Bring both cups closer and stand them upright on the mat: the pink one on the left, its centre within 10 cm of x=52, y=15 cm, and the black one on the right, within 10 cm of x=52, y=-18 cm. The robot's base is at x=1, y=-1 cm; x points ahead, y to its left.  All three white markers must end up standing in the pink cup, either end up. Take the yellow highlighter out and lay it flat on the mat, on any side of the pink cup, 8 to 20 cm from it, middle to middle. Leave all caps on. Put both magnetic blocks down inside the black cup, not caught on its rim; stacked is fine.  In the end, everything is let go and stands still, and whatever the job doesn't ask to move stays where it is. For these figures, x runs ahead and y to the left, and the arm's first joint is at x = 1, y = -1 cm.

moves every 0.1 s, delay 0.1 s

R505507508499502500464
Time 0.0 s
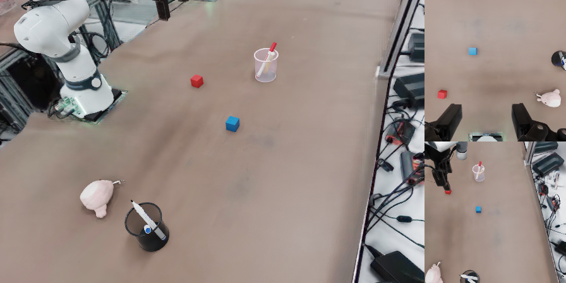C548 R472577418496600503457501410065e372518475

R510514515499504500464
R520527529498507500464
R528537540498509499477
R534545548498511499489
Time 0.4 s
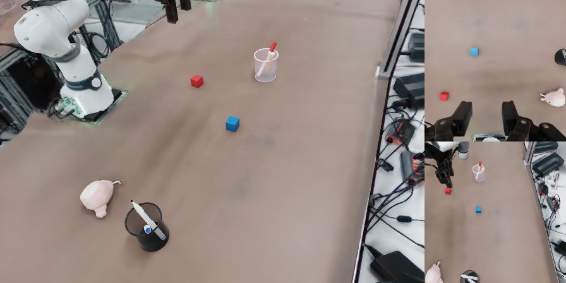C548 R475581423495600503454500411034e373518475

R535548552499513499500
R535549552499513499500
R536548552500514498500
R536548552500514498500
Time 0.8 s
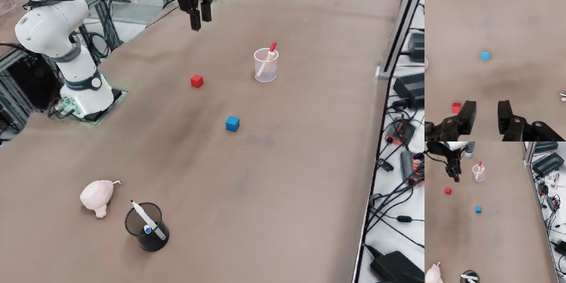C548 R485596438495600501444498417029e376518476

R537548552501514498500
R537548552501514498500
R538547553501514498500
R538547553501514498500
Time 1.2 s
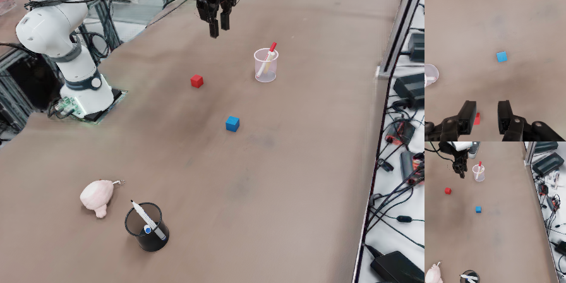C548 R496611453496600500434498425029e383519476

R538547553501514498500
R538547552500514498500
R538547551500514498500
R540547549499513498500
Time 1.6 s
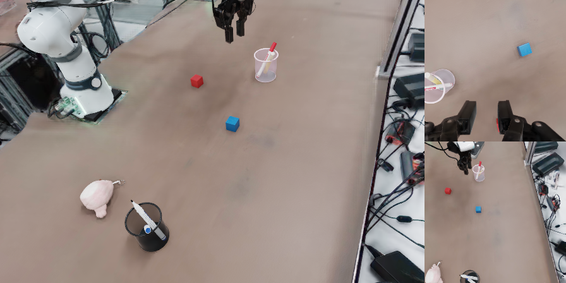C548 R506626470497600502424499435029e393522476

R542546547498513498500
R543544545498512498500
R543543544498512499500
R538535536498510499500
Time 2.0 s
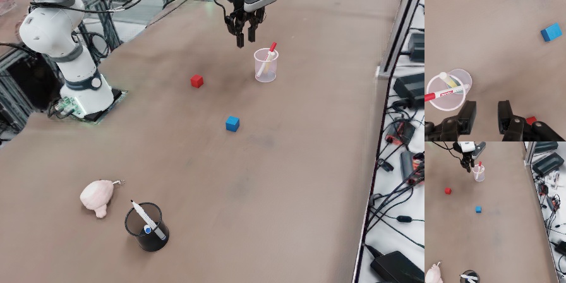C548 R515640486499600502417500445029e404527477

R534528528498509499500
R526515515498506498500
R519505505498504498500
R513498499498502498500
